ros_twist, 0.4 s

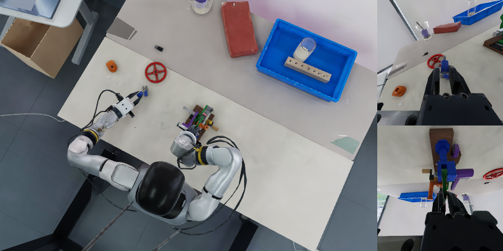R 265 -6 151, 61 -8 -79, 15 99 2, 7. L 304 256 98, 90 -33 -27, -41 -86 -30, 15. Camera 49 -72 1468, 16 7 -98, 40 -91 0

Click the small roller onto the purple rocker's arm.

right_twist: {linear: {x: 0.000, y: 0.000, z: 0.000}, angular: {x: 0.00, y: 0.00, z: 0.00}}
right_gripper: {position: 0.000}
left_twist: {linear: {x: 0.019, y: -0.110, z: 0.012}, angular: {x: 0.20, y: -0.08, z: -0.70}}
left_gripper: {position: 0.000}
